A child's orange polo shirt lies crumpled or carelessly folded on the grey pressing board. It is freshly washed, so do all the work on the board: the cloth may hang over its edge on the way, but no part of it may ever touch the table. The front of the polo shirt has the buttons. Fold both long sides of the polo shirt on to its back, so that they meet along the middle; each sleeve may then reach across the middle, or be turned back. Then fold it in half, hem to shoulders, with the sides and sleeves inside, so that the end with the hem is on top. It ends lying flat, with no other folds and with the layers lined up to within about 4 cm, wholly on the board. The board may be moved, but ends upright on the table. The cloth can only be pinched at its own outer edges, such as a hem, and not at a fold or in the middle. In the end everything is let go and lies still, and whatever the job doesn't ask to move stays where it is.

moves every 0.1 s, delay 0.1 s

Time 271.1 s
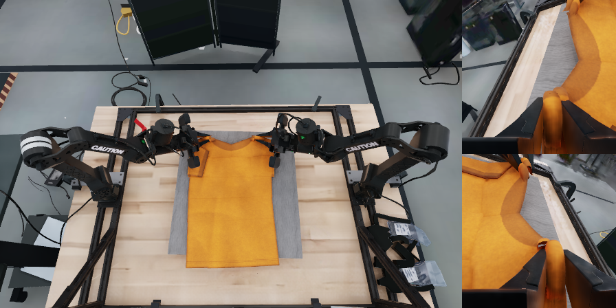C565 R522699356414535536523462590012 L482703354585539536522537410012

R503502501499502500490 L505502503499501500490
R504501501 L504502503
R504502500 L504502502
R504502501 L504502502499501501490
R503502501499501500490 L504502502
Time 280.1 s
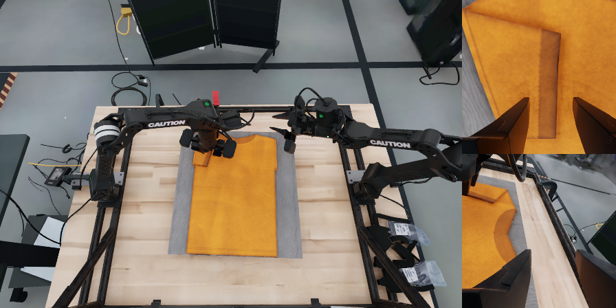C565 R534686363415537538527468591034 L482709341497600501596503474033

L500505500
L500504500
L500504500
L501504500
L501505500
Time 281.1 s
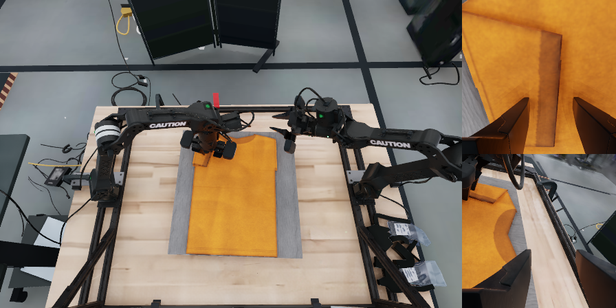C565 R534686363415537538527468591034 L482712341497600501596503474033

L500500500500500500466
L500500500500500500467
L501500499500500499479
L500501500500500500487
L500500500500500500487
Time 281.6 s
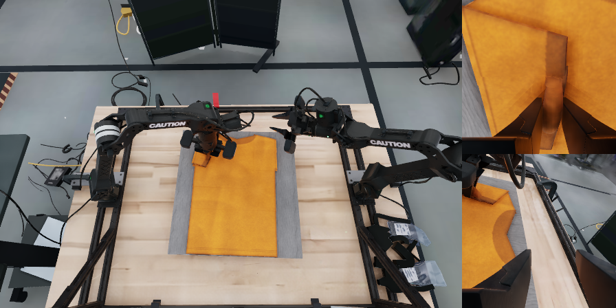C565 R534686363415537538527468591034 L482712341497600502596503474013

L500500499500500500487
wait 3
L500498500499500496490
L500496500499501492490
L499493500499500486490
L500491500499500482490
L500489500499500480490
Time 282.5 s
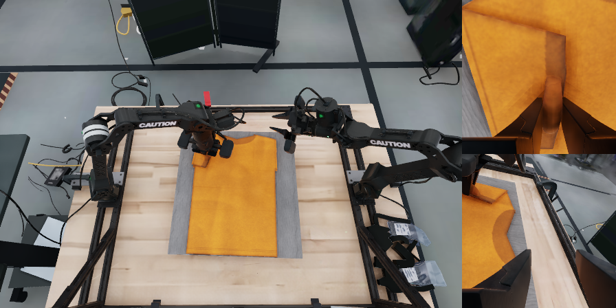C565 R534686364415537538527468591034 L482710341511599500596490474012

L499489500499500480490
L499488500499500479490
L498488500499500479490
L496488501499500480490
L495488501500499480490
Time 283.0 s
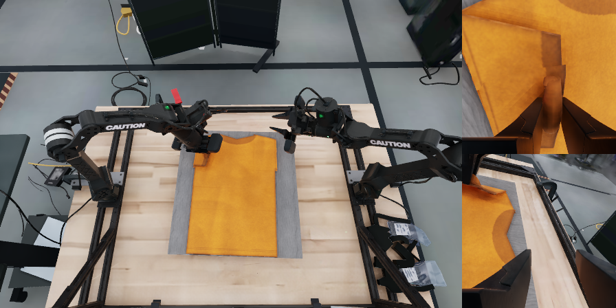C565 R534686364415537538527468591034 L481705341544590498587457475012

L493486501500499480490
L492487501500498480490
L488484502501498480490
L485483502502496480490
L480482503502494487490
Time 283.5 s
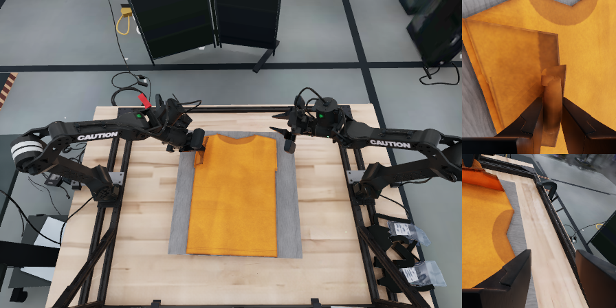C565 R534686364415537538527468591034 L477698341572569500568430478012

L476482503502491494490
L473489503501490498490
L470498503500490499490
L471507503498491499490
L472511503497491499490
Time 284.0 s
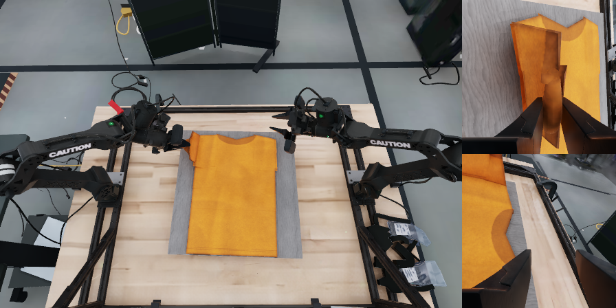C565 R534686364415537538527468591034 L464694343577562512564424486012

L477518503497492499490
L482522502496494498490
L491514501498497499522
L497504500499498499522
L501497500501499499518
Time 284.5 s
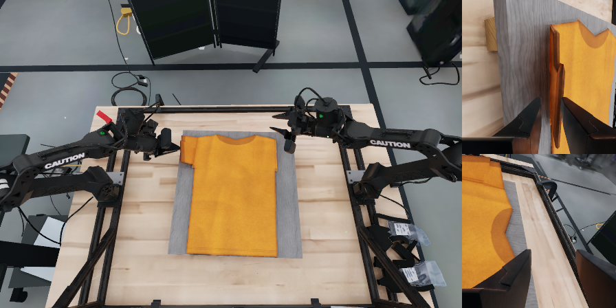C565 R534686363415537538527468591034 L456701343577562516563423497022

hold
hold
hold
hold
hold
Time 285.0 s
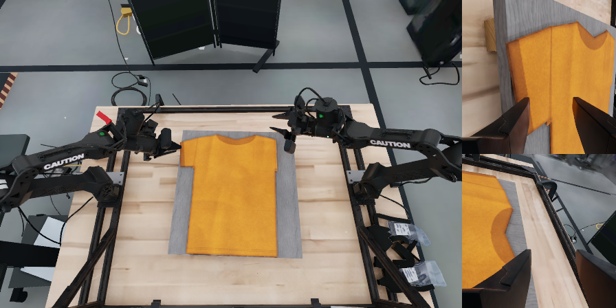C565 R534686363415537538527468591034 L456701343577562517563422497032

hold
L492479499
L485458498
L484446497
L487445498
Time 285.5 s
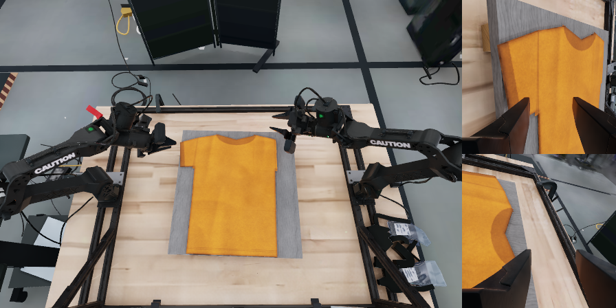C565 R534686364415537538527468591034 L453693344577562518563422497032

L493466499
L498489499
hold
hold
hold
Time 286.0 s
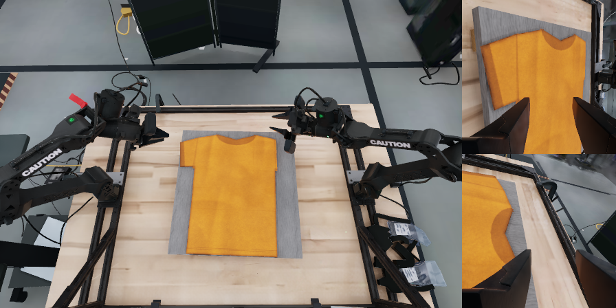C565 R534686364415537538527468591034 L450679343577561518563422497032

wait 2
R499500500
R494499501501499498500
R487497501504497495500
R481496501506496493500
R475497500507495491500
R469497499509493489500
R464498497511492487500
